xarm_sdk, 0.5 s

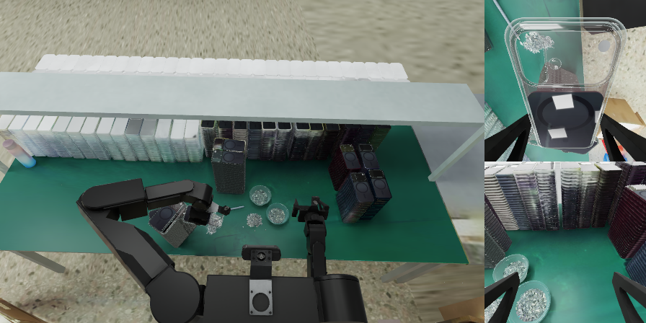R 439 -236 267, 93 -1 -37, -1 -100 -1, 99. L 335 208 347, 3 16 -99, -99 15 0, 74. Camera -108 48 1356, 57 0 -82, 2 -100 1
right.set_servo_cartesian([439.4, -236.1, 266.7, -177.8, -68.4, -2.9])
right.set_gripper_position(841)
left.set_servo_cartesian([335.4, 208.2, 346.6, -179.8, 9.2, -98.4])
left.set_gripper_position(630)

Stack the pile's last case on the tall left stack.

left.set_servo_cartesian([362.1, 337.1, 339.3, -179.7, 10.0, -82.3])
left.set_gripper_position(469)
